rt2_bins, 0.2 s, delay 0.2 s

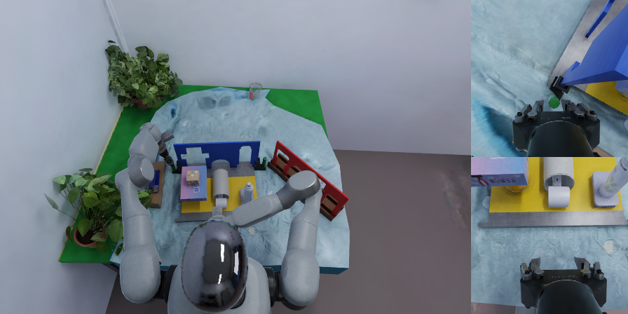R 295 35 101, 27 2 -96, 8 -100 0, 70. L 679 322 81, 10 -14 -98, -82 -57 0, 37. Camera -132 -40 1397, 55 1 -84, 2 -100 1

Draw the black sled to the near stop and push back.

0 128 128 128 128 128 128 77 127 130 144 128 128 128 159
